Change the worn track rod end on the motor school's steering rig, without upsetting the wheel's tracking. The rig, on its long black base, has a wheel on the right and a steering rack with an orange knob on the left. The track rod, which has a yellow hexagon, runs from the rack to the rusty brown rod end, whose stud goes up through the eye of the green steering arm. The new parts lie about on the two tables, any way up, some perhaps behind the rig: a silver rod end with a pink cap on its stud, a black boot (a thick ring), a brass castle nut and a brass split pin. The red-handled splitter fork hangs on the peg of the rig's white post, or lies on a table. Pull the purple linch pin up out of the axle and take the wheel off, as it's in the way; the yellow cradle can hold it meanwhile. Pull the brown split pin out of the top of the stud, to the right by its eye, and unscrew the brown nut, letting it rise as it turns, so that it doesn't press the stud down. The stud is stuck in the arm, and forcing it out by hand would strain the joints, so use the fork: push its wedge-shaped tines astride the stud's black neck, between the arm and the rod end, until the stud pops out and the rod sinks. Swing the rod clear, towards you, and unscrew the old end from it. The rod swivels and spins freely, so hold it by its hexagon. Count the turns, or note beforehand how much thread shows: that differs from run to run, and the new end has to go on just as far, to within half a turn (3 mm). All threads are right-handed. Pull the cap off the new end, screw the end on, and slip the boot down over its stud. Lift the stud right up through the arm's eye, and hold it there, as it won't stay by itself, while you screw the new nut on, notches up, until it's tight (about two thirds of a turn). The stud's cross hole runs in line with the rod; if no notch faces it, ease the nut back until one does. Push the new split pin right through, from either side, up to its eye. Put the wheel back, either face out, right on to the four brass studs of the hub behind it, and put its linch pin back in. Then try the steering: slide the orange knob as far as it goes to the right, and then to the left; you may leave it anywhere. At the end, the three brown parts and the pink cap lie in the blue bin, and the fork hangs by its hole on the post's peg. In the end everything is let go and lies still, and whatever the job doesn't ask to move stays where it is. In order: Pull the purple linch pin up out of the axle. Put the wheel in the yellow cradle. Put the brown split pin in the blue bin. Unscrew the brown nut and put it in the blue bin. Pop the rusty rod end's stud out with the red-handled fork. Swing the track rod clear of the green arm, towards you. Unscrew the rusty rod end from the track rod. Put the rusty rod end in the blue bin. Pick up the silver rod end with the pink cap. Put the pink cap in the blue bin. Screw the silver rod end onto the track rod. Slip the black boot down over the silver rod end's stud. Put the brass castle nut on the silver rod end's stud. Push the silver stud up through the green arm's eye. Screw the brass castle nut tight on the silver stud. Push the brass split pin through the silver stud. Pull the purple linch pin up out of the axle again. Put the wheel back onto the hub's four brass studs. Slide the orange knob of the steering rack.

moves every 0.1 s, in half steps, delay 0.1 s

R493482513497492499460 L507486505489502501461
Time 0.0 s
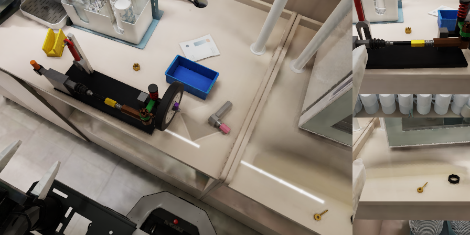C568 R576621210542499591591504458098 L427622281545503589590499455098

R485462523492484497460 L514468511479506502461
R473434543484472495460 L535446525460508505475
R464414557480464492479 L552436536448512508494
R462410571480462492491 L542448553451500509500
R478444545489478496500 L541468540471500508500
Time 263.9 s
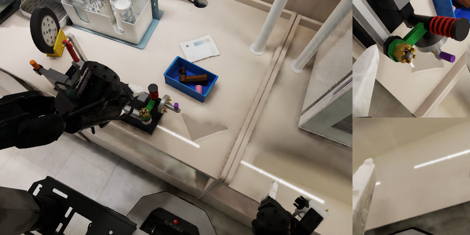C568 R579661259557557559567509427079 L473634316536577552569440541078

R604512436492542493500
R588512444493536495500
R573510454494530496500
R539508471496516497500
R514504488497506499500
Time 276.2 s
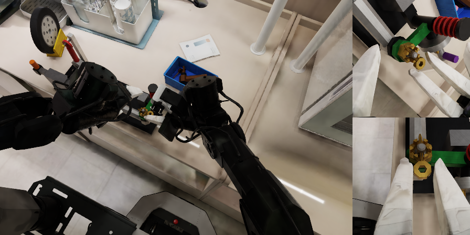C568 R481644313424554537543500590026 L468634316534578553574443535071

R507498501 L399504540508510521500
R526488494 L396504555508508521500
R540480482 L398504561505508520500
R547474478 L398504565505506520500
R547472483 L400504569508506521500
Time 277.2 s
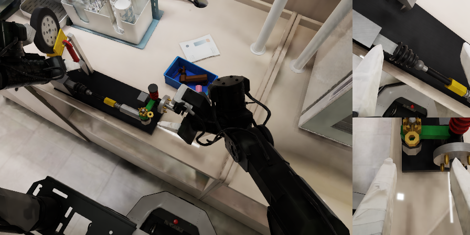C568 R497639311426555539547501588045 L423635344518579558596473508070

R573534524501510502500 L411506577505508520500
R536532509 L413506580507510519500
R511520499 L414506582506508517500
R498502496 L417506585506508517500
R499496498 L421506587506510517500
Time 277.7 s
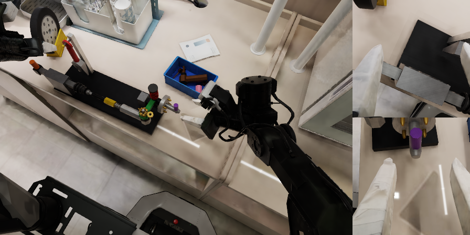C568 R508643315428555543552501586045 L403636363510578561599490497070

R499496498 L436506586505508515500
R499496498 L450506586505506511500
R499496498 L474502554503504505500
L489502522
L496500502
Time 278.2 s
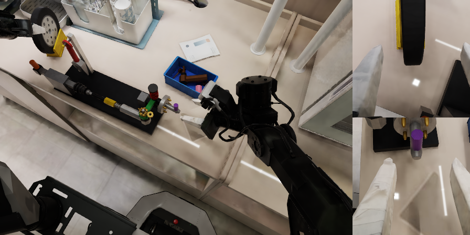C568 R507643315428554543551501586045 L393638378507578563600498492070

L496498502
L496498502
hold
hold
hold
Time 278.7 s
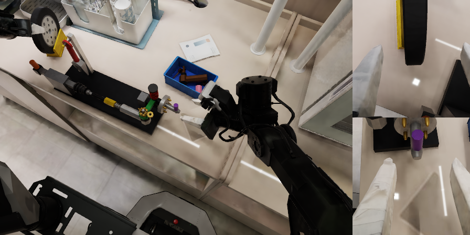C568 R507643315428554543551501586045 L393637378507577563600498492070

hold
R485506505500500500490 L499516512504498503477
R470512511500500500490 L498534523506496504477
R461522515499500498494 L500546527501496502486
R463528519 L505550527
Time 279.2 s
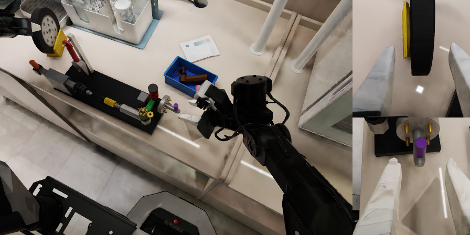C568 R503644316428554543551500586036 L392641382505575566600500493048

R475522517 L506534526
R484516513 L505520522
R494508505500500500465 L504512512501500502460
R497504504500500500465 L503504505501500502460
R501504502498502501478 L504500503500500500466
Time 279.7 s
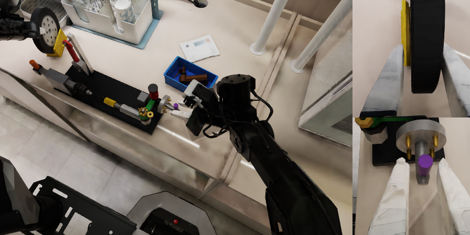C568 R499647318428554542550500586012 L392646385505576565600500493022

R501504502498502501489 L503502501500500500479
R501504502500502500489 L501502502500500500479
R501502502500500500489 L502502499500500500478
hold
hold
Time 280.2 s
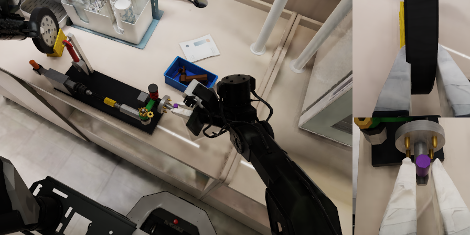C568 R499647318428554543551500586012 L392646385505576565600500493022

hold
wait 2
R500490500 L501486502
R500478500 L501472502
R503458501 L500452500
R504442503 L500434500
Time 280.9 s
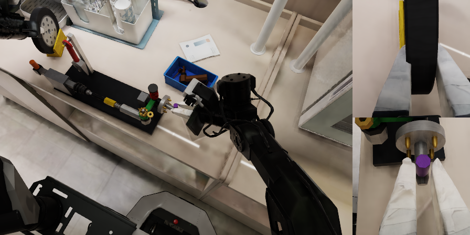C568 R499646318428555542551501586012 L393645384505578563600499493022

R504440503 L496408500507500501490
R501444502 L493390499509500500490
R504456489 L490374489507500501490
R508466476 L492362484507500501490
R522448446505498497490 L501356475508500503490
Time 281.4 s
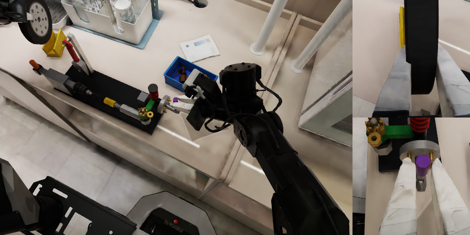C568 R499636317428555542550501586012 L393624381505579561600499493022

R535432424506496495490 L511358468510502502490
R540422410516490487490 L533372454507504501490
R538426407526484480490 L549384446505506502490
R526450410532478470490 L573410436504510503490
R519468418536474466490 L585428432504510500490
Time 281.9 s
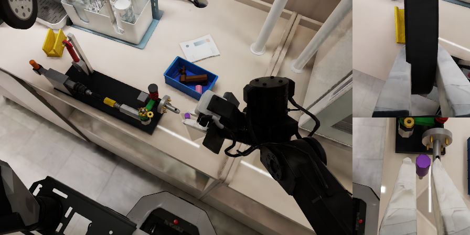C568 R507622298431558544538478590012 L401599370506578562599500490022

R511482429536470464490 L594450425502512499490
R508490436535470462490 L600464422500512500490
R503494445535468462490 L602478423499512503490
R502492447535466462490 L605482424499512503490
R501496450534464460490 L606488426500514500490
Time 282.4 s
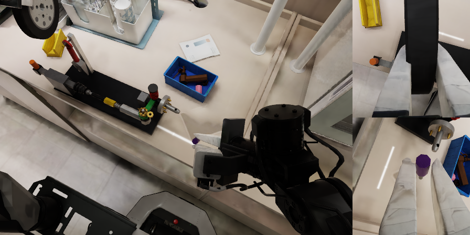C568 R510621284440566546500443582012 L424594353510580559598501482022

R501496450534464460490 L604492427500514500490
R501496453533464463490 L604496427500512500490
R500496451533464463490 L605496429500514500490
R501498453532464461490 L607496428500516500490
R497500454532464461490 L604498427500514500490
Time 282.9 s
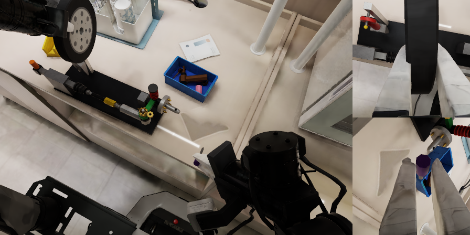C568 R510622274450572548454431555012 L449595336515582556596501473022

R496504462529462460490 L606500426498514501490
R494508465529460460490 L605502429498514501490
R484526486527462461490 L607504432497514499490
R476542501525462460490 L607508432497514499490
R464560534516472474490 L606516435498514501490
